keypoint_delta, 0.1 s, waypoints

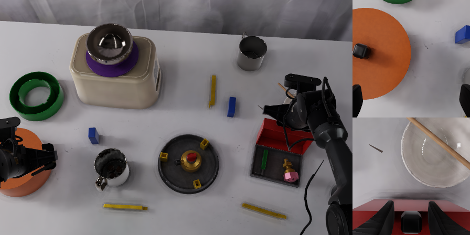R 296 866 407, 8 96 28, 97 -1 -24, 35. L -337 795 280, -6 92 40, 98 -1 17, 99. Camera 981, 0 90 44, 100 0 0

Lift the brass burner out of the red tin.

R499485494496500502505500500 L501499500502501502494500500
